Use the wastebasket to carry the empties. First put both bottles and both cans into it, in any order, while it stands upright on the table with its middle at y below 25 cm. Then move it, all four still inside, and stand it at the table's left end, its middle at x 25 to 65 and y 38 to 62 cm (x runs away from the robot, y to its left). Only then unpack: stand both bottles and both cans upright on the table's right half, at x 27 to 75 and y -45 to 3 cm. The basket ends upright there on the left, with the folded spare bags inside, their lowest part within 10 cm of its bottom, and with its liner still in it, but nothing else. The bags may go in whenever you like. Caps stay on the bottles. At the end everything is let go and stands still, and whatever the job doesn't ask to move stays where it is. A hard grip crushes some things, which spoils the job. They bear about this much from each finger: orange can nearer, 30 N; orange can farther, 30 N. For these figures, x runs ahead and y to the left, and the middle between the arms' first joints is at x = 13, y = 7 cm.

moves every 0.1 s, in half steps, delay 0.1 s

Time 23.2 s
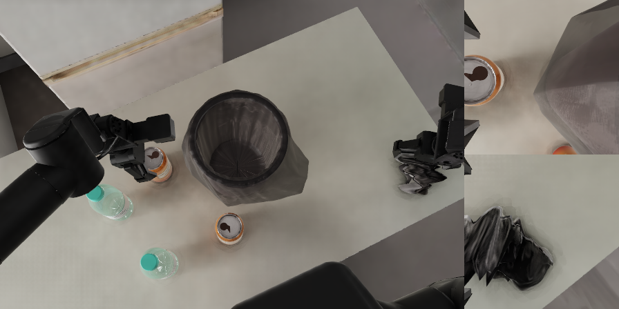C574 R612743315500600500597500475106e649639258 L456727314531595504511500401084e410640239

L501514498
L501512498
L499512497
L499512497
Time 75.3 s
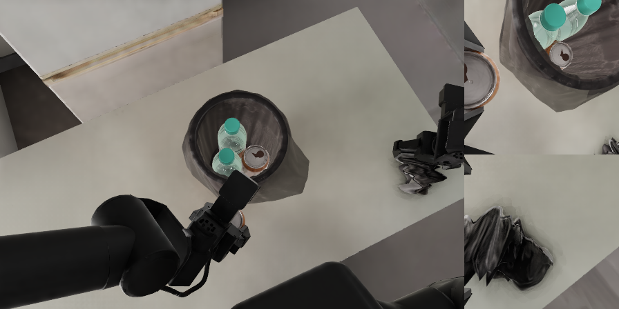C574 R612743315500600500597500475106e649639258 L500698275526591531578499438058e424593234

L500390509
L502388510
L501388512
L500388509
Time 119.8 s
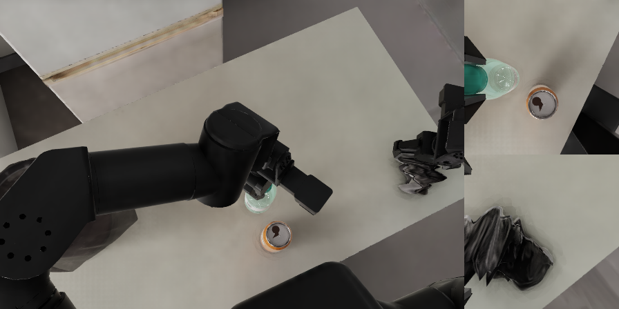C574 R612743315500600500597500475106e649639258 L517703292511599491437500422033e444610261

L503508499
L502508501
L500504500500500500522e494520504
L500502500499500502522e494518504
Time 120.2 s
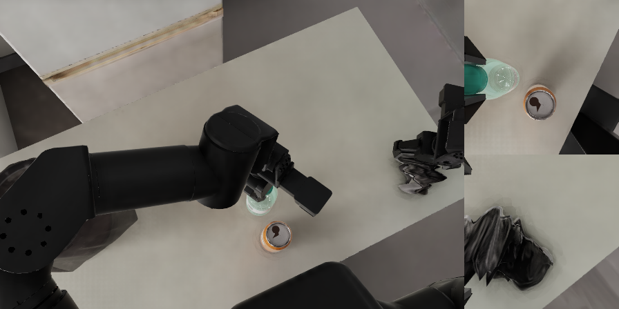C574 R612743315500600500597500475106e649639258 L517705291511599491437500422034e443613261

L503500499500500500517
L502500501500500500505
hold
hold
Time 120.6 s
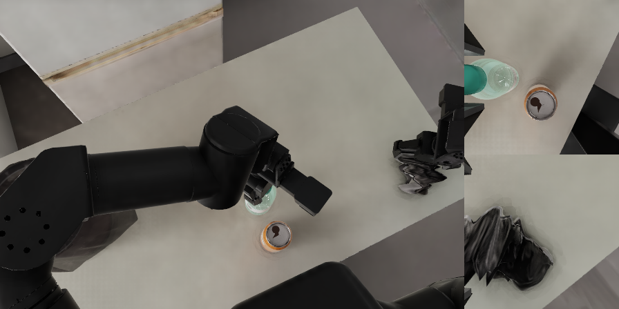C574 R612743315500600500597500475106e649639258 L517705292511599491438500422053e442615262

hold
L496474498
L489448500
L463430503503500499492
L438426501503500499492
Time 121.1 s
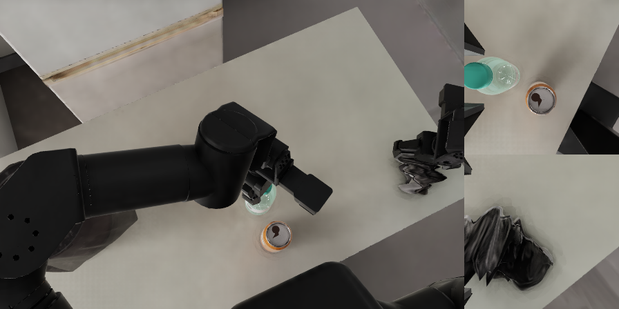C574 R612743315500600500597500475106e649639258 L515699291510599490437499422052e440612260

L455454502503498499494
L486484502e484500491
Le497508503
hold
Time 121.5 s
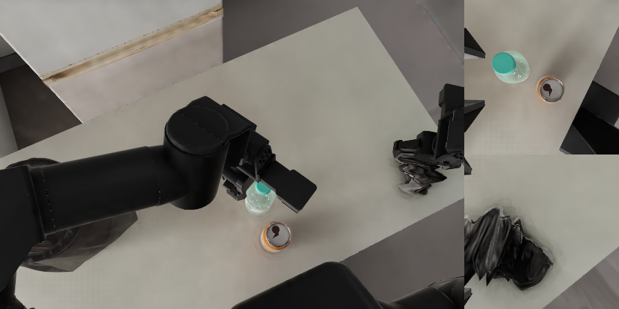C574 R612743315500600500597500475106e649639258 L509692291511599491438500422046e433609254

hold
hold
L486496511e494500495
L446488537502492501500e472498479
L385480566503480499500e445496456
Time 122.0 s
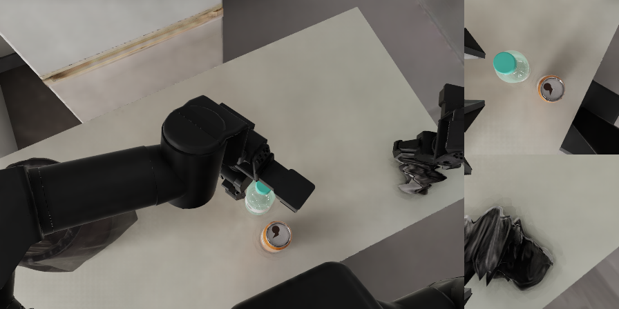C574 R612743315500600500597500475106e649639258 L505691293511599492438500421046e429609251

L323470581505472498500e422498430
L271468575506468501500e409504409
L234472545504466500500e408512393
L215482505502464501500e414522380
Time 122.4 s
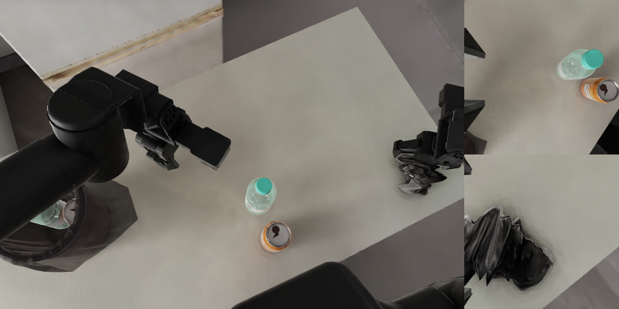C574 R612743315500600500597500475106e649639258 L463685307513599497454503411046e415611236

L215496462499466502500e424532376
L244512425497470501500e441538383
L289524407496474500500e456538397
L349526412495480498500e472534421
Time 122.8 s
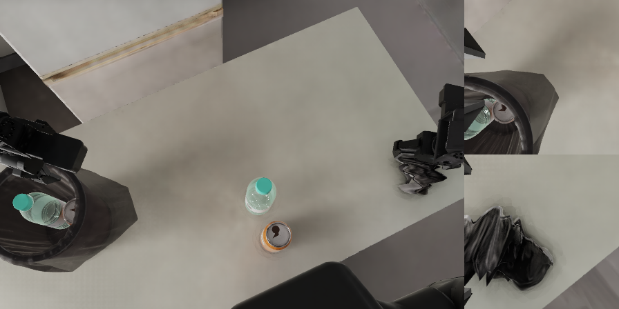C574 R612743315500600500597500475106e649639258 L417685297512599498471502404046e403616216

L413518441496488498500e486522454
L465508475e495508482
L491500496
hold
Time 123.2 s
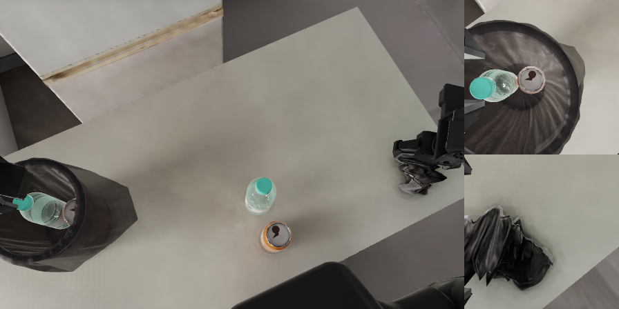C574 R612743315500600500597500475106e649639258 L401688287513599497478500402046e400620206

hold
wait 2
L494506493500486500500
L490510489500472500500
L491518487500470500500
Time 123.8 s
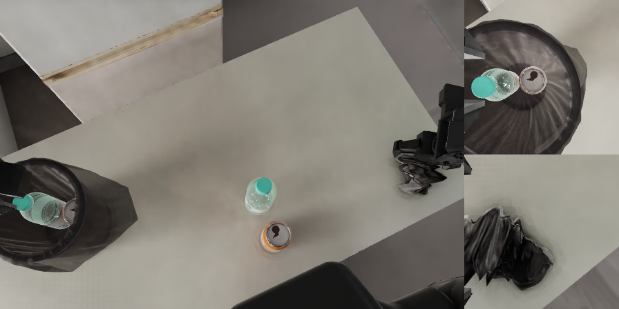C574 R612743315500600500597500475106e649639258 L399689286513599498488500401046e399620205

L492524488500476500500
L493522490500482500500
L496524494500490500500
L501526498
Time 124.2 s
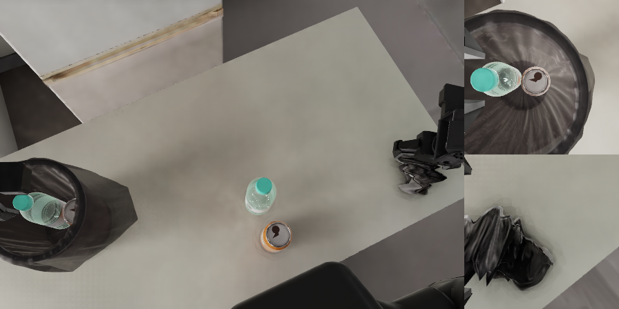C574 R612743315500600500597500475106e649639258 L398693285513599500501500400046e399622201

L501532498
L502534496
L499534497
L501534498
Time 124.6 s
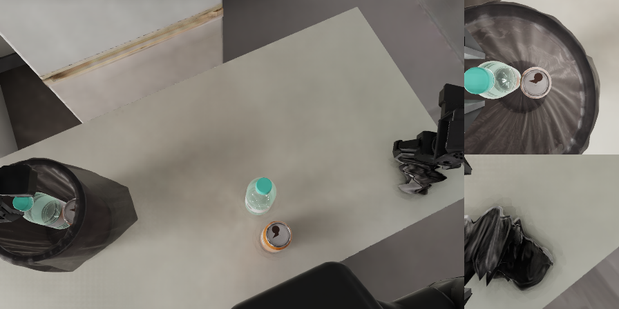C574 R612743315500600500597500475106e649639258 L398699285513599501502500400046e398623202

L501530498
L501518498498500499476
L499506497498500499476
L500502500500500500483
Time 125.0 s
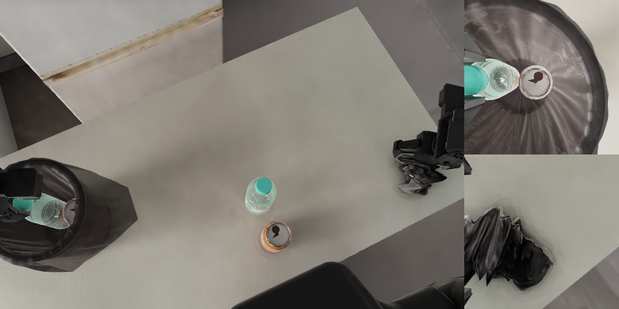C574 R612743315500600500597500475106e649639258 L398703285513599500502500400036e398624203

L500502500500500500490
L500502500500500500490
L501502498500500500490
L501472498
L500444500
L500422504
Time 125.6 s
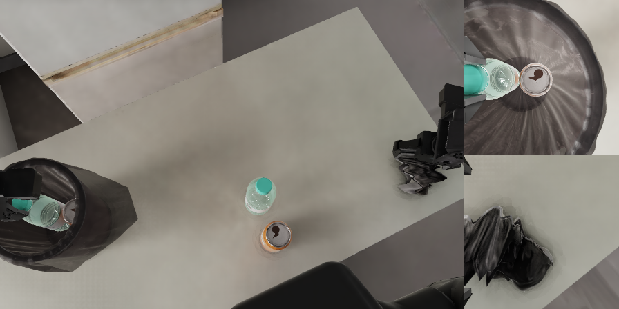C574 R612743315500600500597500475106e649639258 L398700284513599499501499400032e398623202

L499418506
L499416506
L500416504
L500404504
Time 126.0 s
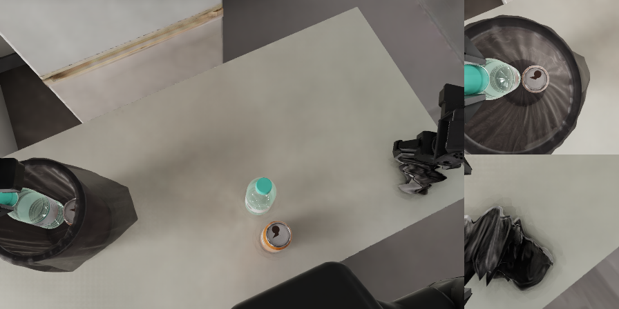C574 R612743315500600500597500475106e649639258 L398685284514599499501499400032e399620200

L499392506
L497382507
L498378505
L499376506
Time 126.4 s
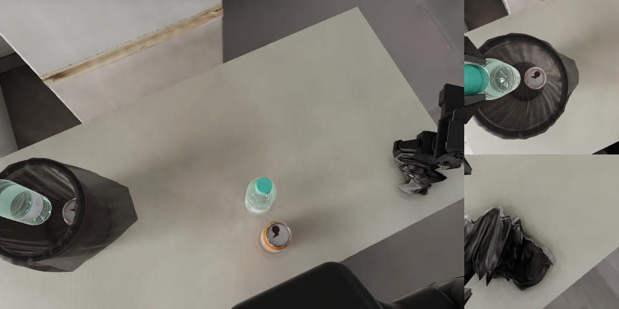C574 R612743315500600500597500475106e649639258 L398662284514599499502498400032e401613200

L500376504e525440513
L514382508e530434516
L523386508
L552402517
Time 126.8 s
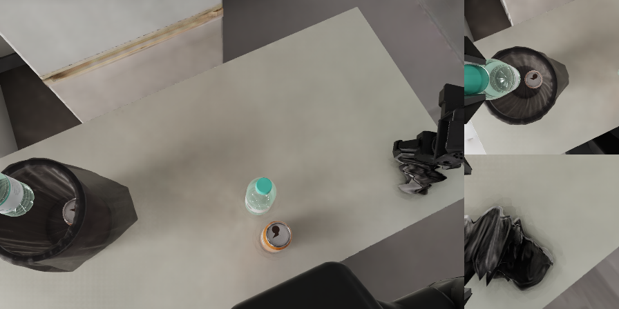C574 R612743315500600500597500475106e649639258 L401639285514599499501499400032e406602203

L575412523
L586418523e548432520
L586420523e557428519
L545450512
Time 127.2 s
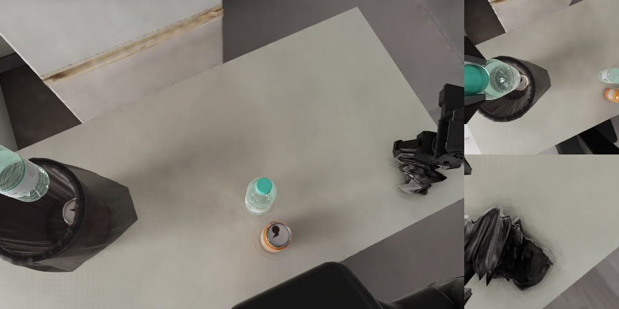C574 R612743315500600500597500475106e649639258 L415624289514599500501499400032e412593207

L512482503
hold
hold
hold
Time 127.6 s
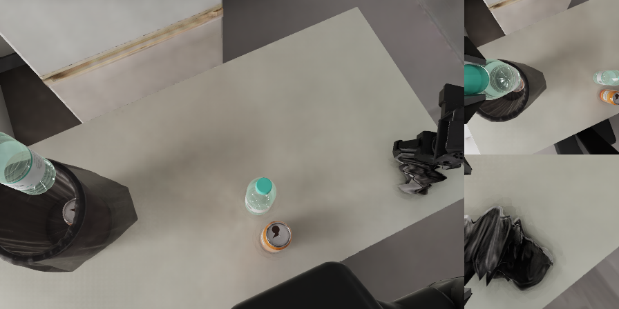C574 R612743315500600500597500475106e649639258 L419620290513599500501500400032e417588209

L510512516499502502490e503500512
L546550558499510508490e517496549
L599606606497524516490e536496600
L658666630493540521490e557510642
L712720624491552516490e573536669
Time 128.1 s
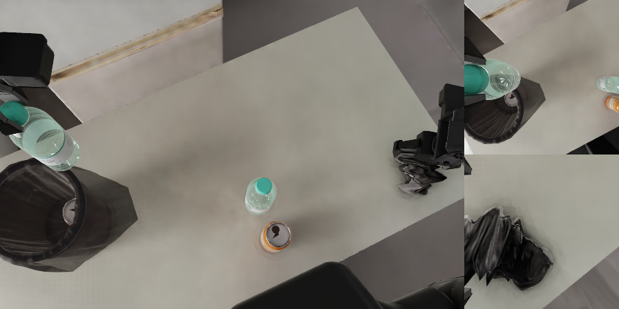C574 R612743315500600500597500475106e649639258 L432634305505600500491500400032e421588220

L644650565491536505490e548532607
L668662532492540499490e555548602
L730696525500548491490e576572620
L683660493490540493490e560560591
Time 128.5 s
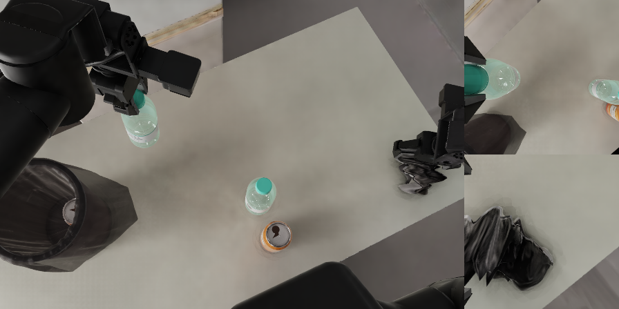C574 R612743315500600500597500475106e649639258 L468669321501600498463498407032e433595244

L662630466492534488490e553560568
L674618464499534482490e558564561
L659608444491532485490e555558553
L564542474495512491490e521526521
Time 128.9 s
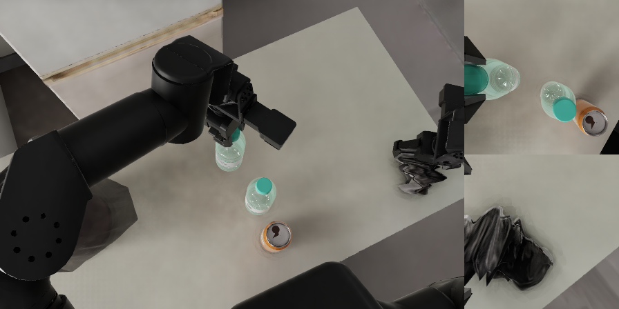C574 R612743315500600500597500475106e649639258 L507699314509599491438499421032e446608260

L515506496
hold
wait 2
L502510501
L502522501
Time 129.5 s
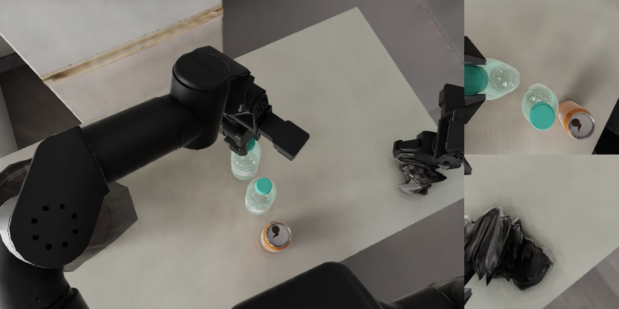C574 R612743315500600500597500475106e649639258 L509700313511599491438500422032e447611263

L499528497
L499522497e484536506
L498514499e480538506
L506512496
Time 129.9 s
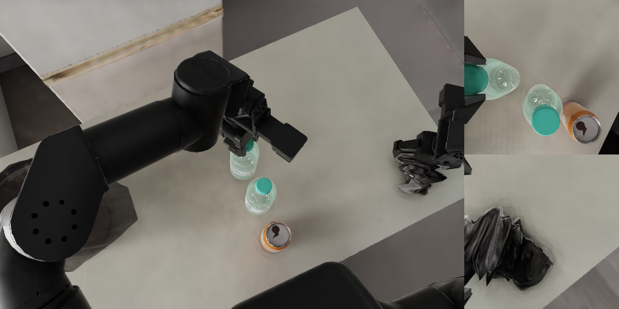C574 R612743315500600500597500475106e649639258 L508704314510599491438500422032e447614263

L503510497
L501506498500500500522
L501504498502500501522e493514501
L501502498500500500517e493512501
